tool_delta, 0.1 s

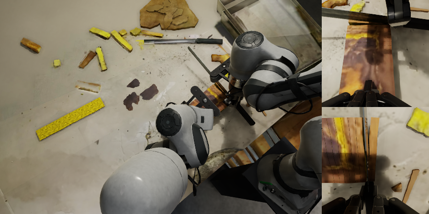R 293 885 300, 17 97 -18, 77 -2 63, 17. L 141 884 253, 36 88 31, 64 1 -77, 1. Camera 943, 0 95 31, 100 0 0

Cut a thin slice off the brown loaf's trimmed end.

R503490504502501499483 L510493507498503499499
